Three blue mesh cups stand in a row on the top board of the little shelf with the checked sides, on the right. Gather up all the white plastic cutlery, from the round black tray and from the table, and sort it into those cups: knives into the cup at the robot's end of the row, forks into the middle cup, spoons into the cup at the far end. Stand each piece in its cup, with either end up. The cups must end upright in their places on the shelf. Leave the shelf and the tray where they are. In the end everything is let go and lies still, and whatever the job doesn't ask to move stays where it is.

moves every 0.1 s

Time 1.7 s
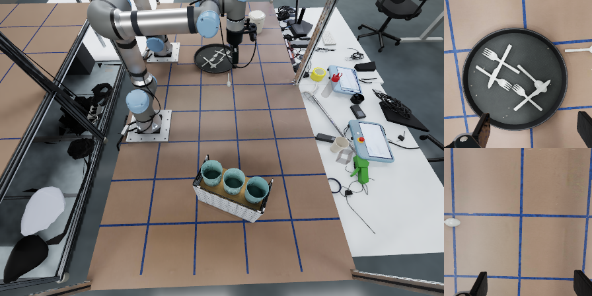C561 R513659460502600502506502400088 L500666588502600498498498400088

L500500500500500500460
L500500500500500500460
L500500500500500500460
hold
L500500500500500500465
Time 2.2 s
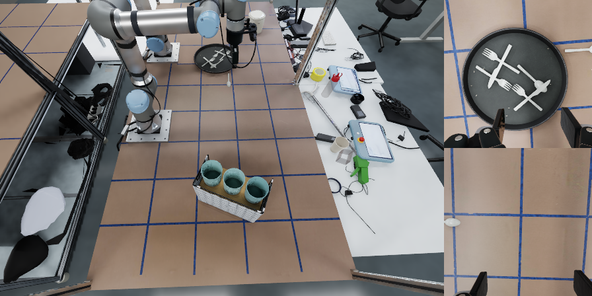C561 R513659460502600502506502400088 L500666588502600498498498400054

L500500500500500500479
L500500500500500500492
L500500500500500500492
hold
L502502504
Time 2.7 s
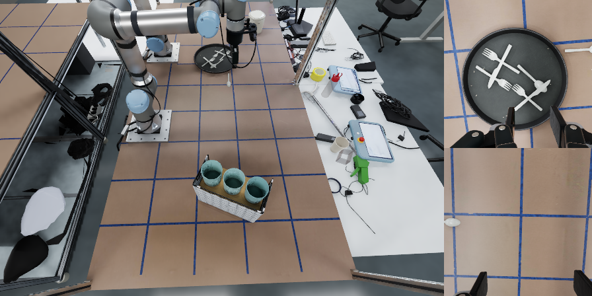C561 R513659460502600502506502400088 L500666588502600498498498400040

L507507517500498500500
L514516538500495500500
L520528564500491500500
L524540592500488500500
L523551620501484501500
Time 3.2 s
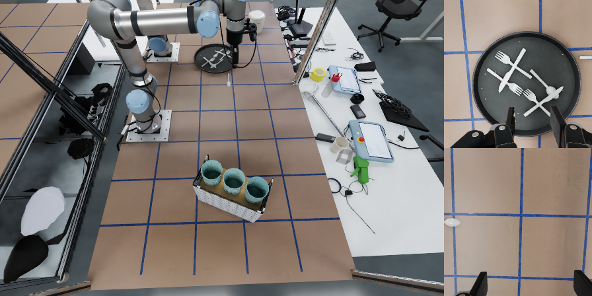C561 R513659460502600502506502400088 L504671601502600498504498400040

L517543601500487501500
L510550620501484501500
L499557639501482501500
L496547614501485500500
L482556636500483500500
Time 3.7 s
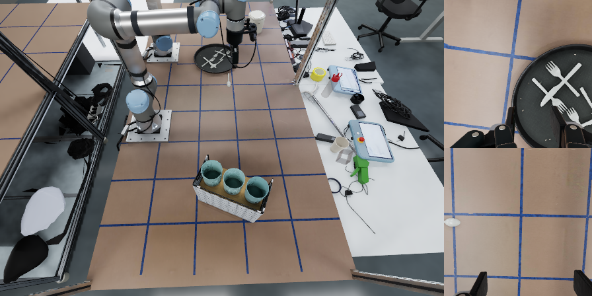C561 R513659460502600502506502400088 L506686638502600499520499402040

L482542601500487500500
L466553623500484501500
L471540593500488501500
L451552617500484501500
L459540590500488500500
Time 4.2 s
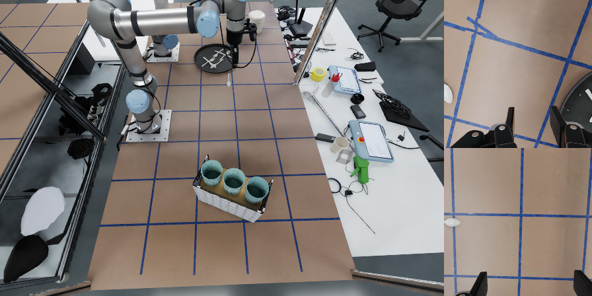C561 R513659460502600502506502400088 L497700671501600500535499406040

L436552611500484500500
L448540584500487500500
L425550602500484500500
L440539576500487501500
L416548589500484501500
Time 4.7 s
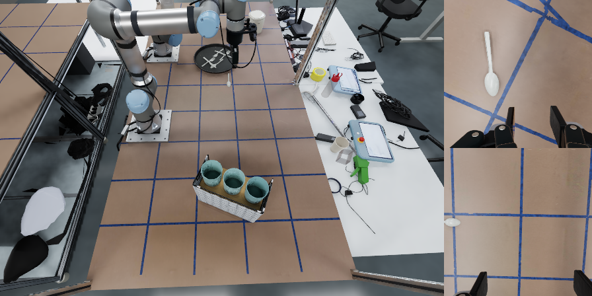C561 R513659460502600502506502400088 L479714699501600500548499413040

L433537566500488501500
L409546576500485501500
L391551577500482500500
L408542562500485500500
L395546559500484500500
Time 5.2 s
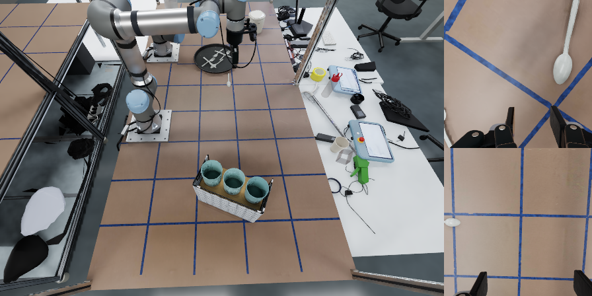C561 R513659460502600502506502400088 L452727721500600500562500421040

L391545551500484500500
L413535537500488500500
L411535532500487500500
L417532524500488500500
L424529519500489500500
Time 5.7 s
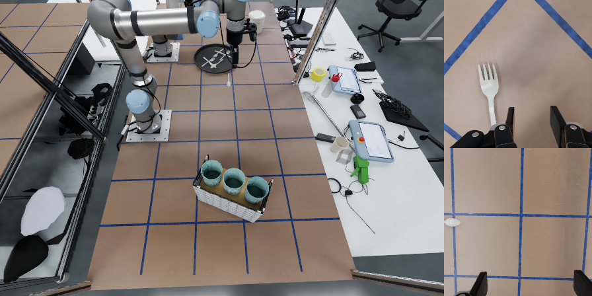C561 R513659460502600502506502400088 L424738732500600500572500431040

L439523513500492500500
L459515508500494500500
L476509504500497500500
L488505502
L494503501
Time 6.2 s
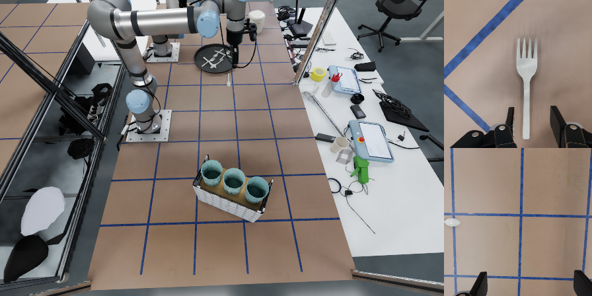C561 R513659460502600502506502400088 L412743735500600500576500435040

L497501500
hold
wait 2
R501501502500499500500
R505502506500495500500
R511505514500490500500
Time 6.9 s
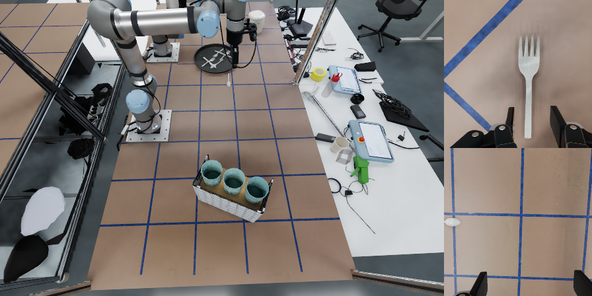C561 R513659461502600502508502400088 L411743735500600500576500435040

R519508524500483500500
R526512535500476500500
R532517547499469500500
R537522560499462499500
R541528572499456499500
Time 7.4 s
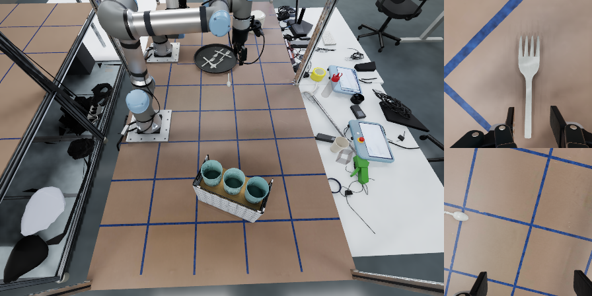C561 R520663472501600502533501406088 L411743735500600500576500435040

R542535584499450499500
R542541596499446500500
R539548608499442500500
R534555618499439500500
R524544594499452500500
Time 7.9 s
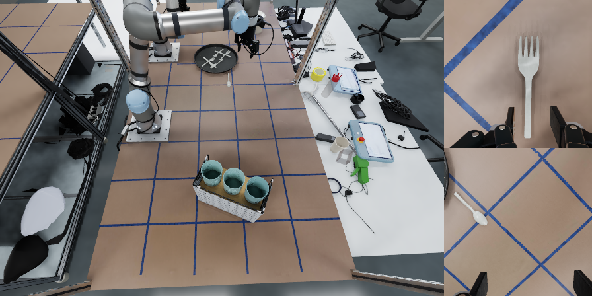C561 R532676500501600502578501438088 L411743735500600500576500435040

R518549600499451499500
R511554606499448499500
R505564620499443499500
R502552597500454500500
R495558604500452500500
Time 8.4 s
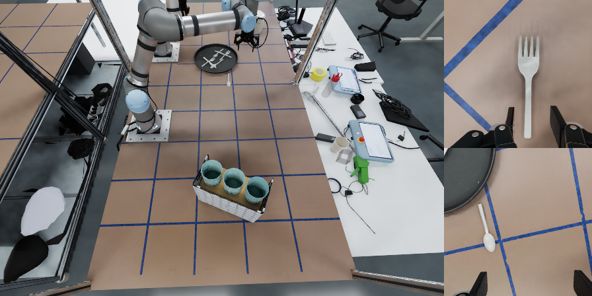C561 R535691532500600501599500486088 L411743735500600500576500435040

R488563609500450500500
R488551587500460500500
R481558596499456500500
R473563599499454500500
R465570606499450500500
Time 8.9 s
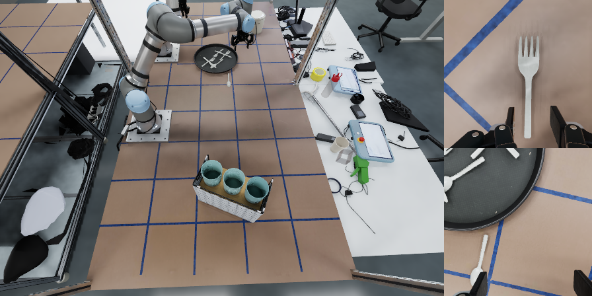C561 R530708560500600501595500532088 L411743735500600500576500435040

R470557584500461500500
R465559584500461500500
R462558580500462500500
R458560579500461500500
R456558576500462500500
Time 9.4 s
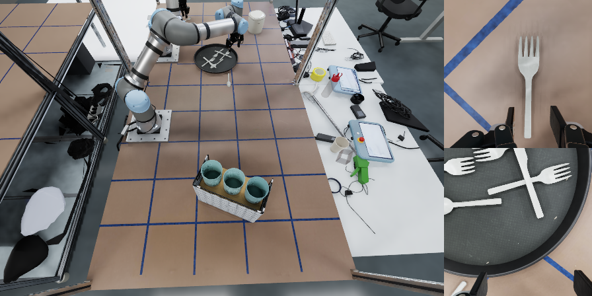C561 R519726586499600500573500568088 L411743735500600500576500435040

R459553566500466500500
R464544554500472499500
R473533539500480499500
R482522525500487499500
R490513515500493500500
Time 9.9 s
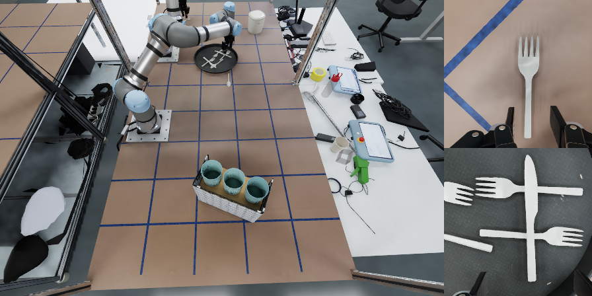C561 R509738601500600500553500585088 L411743735500600500576500435040

R495507508500496500500
R497504504
R498502502
R498501501
hold
